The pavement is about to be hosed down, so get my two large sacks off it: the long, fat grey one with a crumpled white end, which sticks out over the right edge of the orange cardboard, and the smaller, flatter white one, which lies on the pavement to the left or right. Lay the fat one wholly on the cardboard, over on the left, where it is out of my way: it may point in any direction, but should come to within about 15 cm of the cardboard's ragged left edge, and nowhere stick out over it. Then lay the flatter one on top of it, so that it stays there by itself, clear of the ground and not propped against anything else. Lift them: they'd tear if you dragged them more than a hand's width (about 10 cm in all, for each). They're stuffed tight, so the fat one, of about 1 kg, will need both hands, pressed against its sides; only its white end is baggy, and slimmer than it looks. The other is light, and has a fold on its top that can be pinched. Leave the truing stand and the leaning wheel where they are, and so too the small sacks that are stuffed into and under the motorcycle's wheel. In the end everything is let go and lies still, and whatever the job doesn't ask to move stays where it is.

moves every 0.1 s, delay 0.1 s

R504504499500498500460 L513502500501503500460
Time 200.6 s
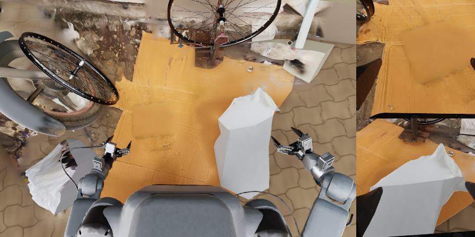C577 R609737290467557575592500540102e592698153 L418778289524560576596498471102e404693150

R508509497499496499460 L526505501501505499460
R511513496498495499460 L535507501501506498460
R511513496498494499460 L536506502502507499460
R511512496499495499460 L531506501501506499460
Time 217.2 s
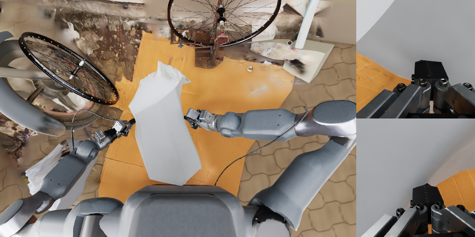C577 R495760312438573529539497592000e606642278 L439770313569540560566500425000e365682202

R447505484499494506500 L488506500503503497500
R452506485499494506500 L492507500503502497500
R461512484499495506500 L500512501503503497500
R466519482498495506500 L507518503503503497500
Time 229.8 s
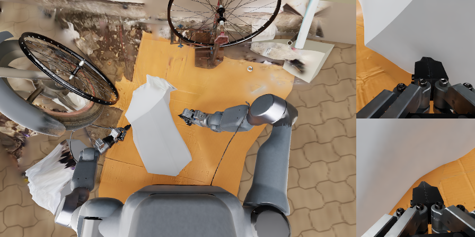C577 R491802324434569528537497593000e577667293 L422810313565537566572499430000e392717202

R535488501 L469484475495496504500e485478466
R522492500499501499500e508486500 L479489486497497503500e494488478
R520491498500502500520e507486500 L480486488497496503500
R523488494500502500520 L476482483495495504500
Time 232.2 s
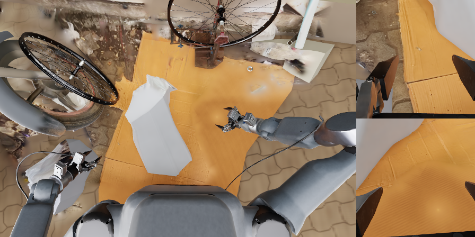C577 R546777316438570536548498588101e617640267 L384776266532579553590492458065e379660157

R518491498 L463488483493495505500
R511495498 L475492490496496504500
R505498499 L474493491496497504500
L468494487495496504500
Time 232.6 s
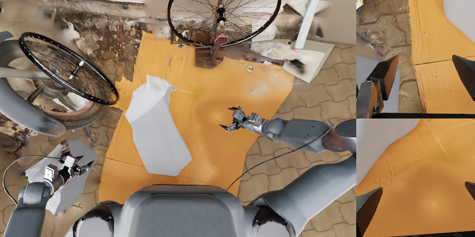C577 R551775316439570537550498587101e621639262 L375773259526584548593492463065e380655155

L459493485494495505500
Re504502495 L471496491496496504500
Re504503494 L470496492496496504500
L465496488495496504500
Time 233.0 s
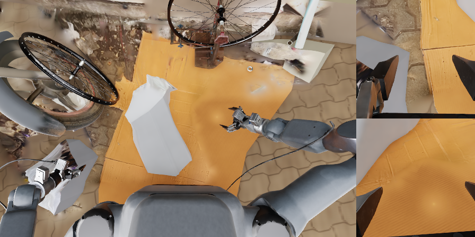C577 R552775316439570537550497587101e621639262 L365771253521588543594493468065e380652154

L458495486494495505500
L471497493496497504500
L471497493496497504500
L465496489495497505500
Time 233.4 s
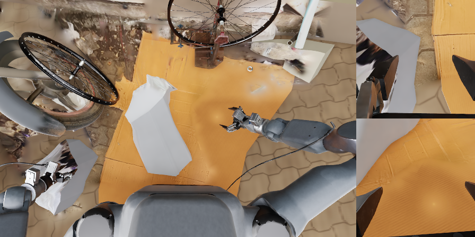C577 R552775316439570537550498587101e621639261 L355771248516591537596494473065e379650155

L457495486494496506500
L471497492496497504500
L471497493497497503500e497504504
L465498490496497503500e496504505
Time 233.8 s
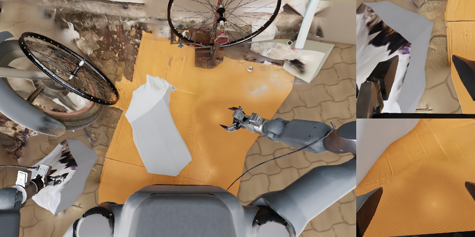C577 R552775316439570537550498587101e622639261 L344770242512595530597495477065e378649157

L456497490496496505500
L469497495497497504500
L470498494497498503500
L465500492497498503500
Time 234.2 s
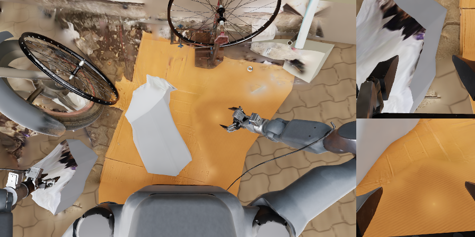C577 R552775316439570537550498587101e622639261 L334770238508596526598497481065e376649159

L456500489497497504500
L469500493498497503500
L469501494499498503500
L465503494e492509513
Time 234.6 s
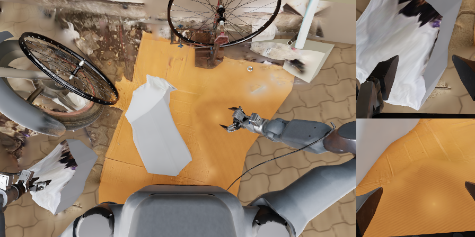C577 R552775316439570537550498587101e622639261 L323771234505597523599498483065e373650163

L457504491499498502500e489511517
L469502495499498502500
L470502497
L470504498
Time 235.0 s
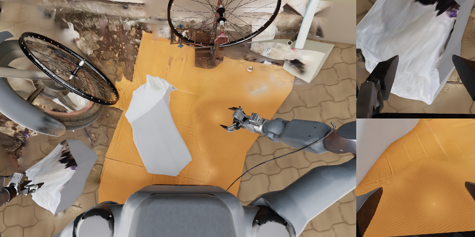C577 R552775316439570537550498587101e622639261 L313773230505598522599499484065e370652168

L467504497
L473503497
L477501498
L480500500
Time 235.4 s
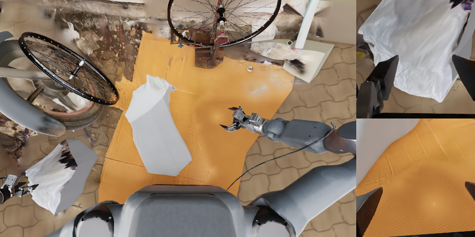C577 R552775316439570537550498587101e622639261 L304775228505598521599499483065e367655173

L482500502
L485499502
L487498503
L488498503
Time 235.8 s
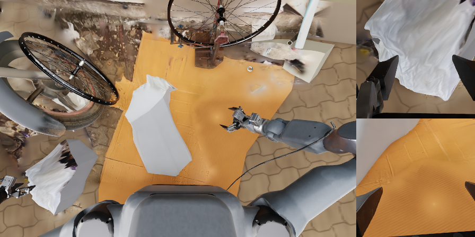C577 R552775316439570537550498587101e622639261 L300776226505598521599499484065e366656176

L488499504
L488499504
L488498504
L490497504
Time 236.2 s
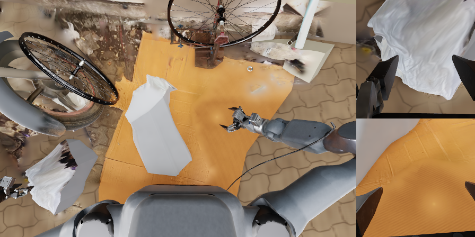C577 R552775316439570537550498587101e622639261 L298777226505598521599499484065e365657178

L492497505
L494497505
L494497506
L494497506
L494497506
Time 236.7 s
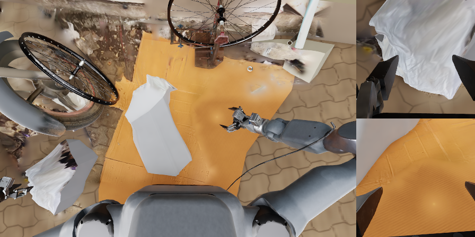C577 R552775316439570537550498587101e622639261 L297777225505598521599499484065e365657179

L495497505
L497498503
L498499501
hold
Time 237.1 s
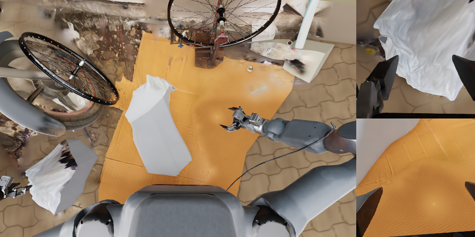C577 R552775316439570537550498587101e622639261 L296776227504598522599500484065e365657180

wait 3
L498510502
L497521503500499500500
L496530502
L495535501499498500500
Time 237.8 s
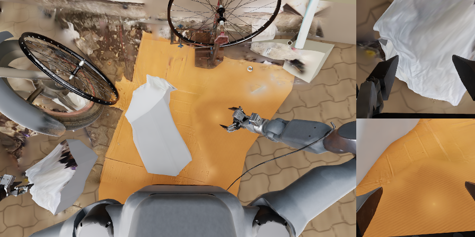C577 R552775316439570537550498587101e622639261 L295782228503597522599500485066e364661183

L496524500
L497520501
L497522502
L499522503
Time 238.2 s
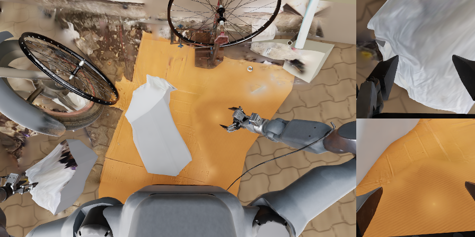C577 R552775316439570537550498587101e622639261 L293793230503598521599501486066e364670189

L500519501
L501515501
L502513501
L502510501
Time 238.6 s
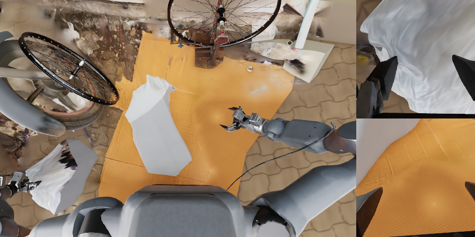C577 R552775316439570537550498587101e622639261 L293798231502598522599501486066e365676193

L502508500
L502508500
L502509499
L502509500
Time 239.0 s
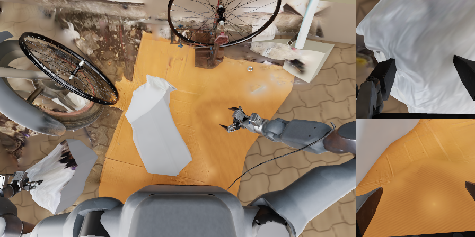C577 R552775316439570537550498587101e622639261 L293801231502598522599501486066e365679195

L502507499
L503505499500499500460
L503504498500499500460
L505504498500500499460
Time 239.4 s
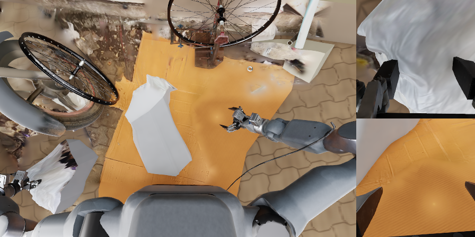C577 R552775316439570537550498587101e622639261 L292803232501598522599502487051e366681196

L506504498500501498460
L506504498499500498460
L506504498499500499460
L505504498
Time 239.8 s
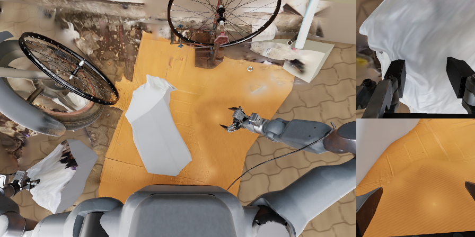C577 R552775316439570537550498587101e622639261 L292803232501598522599502487043e366681197

L505503498
L504502498500500499460
L503502498500500499462
L502502498500500499464
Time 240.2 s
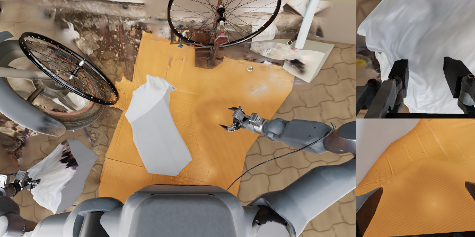C577 R552775316439570537550498587101e622639261 L293803232502598522599501487037e366681196

L501501498500500499465
L501501498500500500465
L501501498499500500466
hold
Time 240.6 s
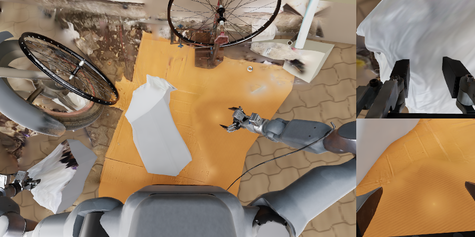C577 R552775316439570537550498587101e622639261 L293803232502597522599501487035e366681196

hold
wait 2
L500490499
L500480499
L500465500
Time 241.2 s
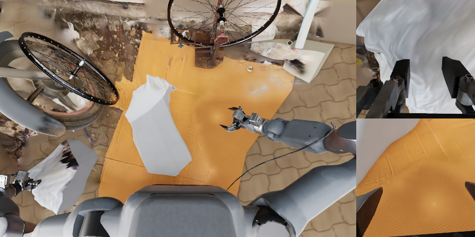C577 R552775316439570537550498587101e622639261 L295802230503598521599499488034e366678194

L500456505501503501490
L519458502500508500490
L534462501500511500490
L535473503500511499490
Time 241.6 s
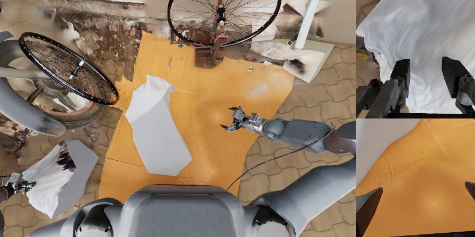C577 R552775316439570537550498587101e622639261 L299787229504598521599499483034e364663184

L524483507501508500490
L515490510501505500490
L511492508501504500490
L508493507501503500490
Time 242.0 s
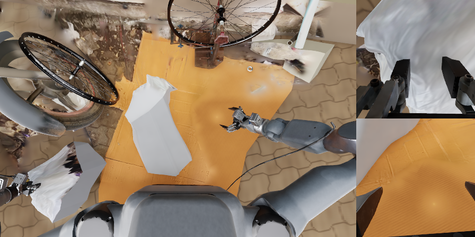C577 R552775316439570537550498587101e622639261 L309781229507598520597498474034e366654176

L506494506501503501490
L505495506
L504495507501502500490
L504495506501502500490
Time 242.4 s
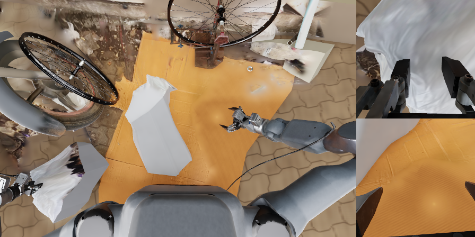C577 R552775316439570537550498587101e622639261 L313780229508598520596498472034e367652174

L503495506501503501490
L501497506
L499498506
L497498505
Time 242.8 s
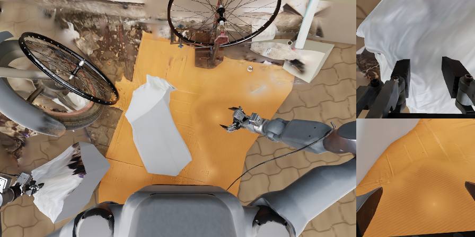C577 R552775316439570537550498587101e622639261 L315779229509598519595498469034e368651172

L496498505
L496498505
L497498505
L497499505500500500469
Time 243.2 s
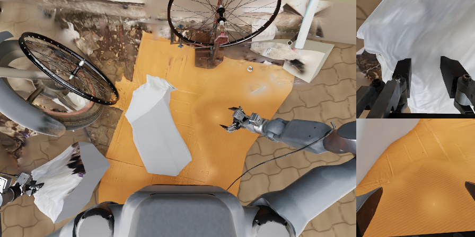C577 R552775316439570537550498587101e622639261 L315779230508598520595498469022e368651172

L498499504500500500479
L499500502500500500479
L500500500500500500479
hold
